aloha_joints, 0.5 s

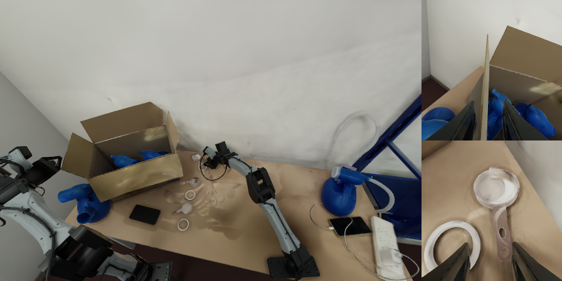R joints 25 157 131 -21 -28 -23, 567 41 18, 35 68 -64, 87 -49 -4, 45. L joints 59 92 105 -43 44 -3, 322 613 404, 92 17 -36, 31 -86 40, 30. Camera -69 9 880, 69 0 -72, -4 -100 -3
[1.022, 1.609, 1.830, -0.742, 0.771, -0.060, 0.30, 0.435, 2.733, 2.285, -0.364, -0.491, -0.405, 0.46]

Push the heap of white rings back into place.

[1.022, 1.609, 1.830, -0.742, 0.771, -0.060, 0.31, 0.430, 2.763, 2.368, -0.302, -0.506, -0.358, 0.44]
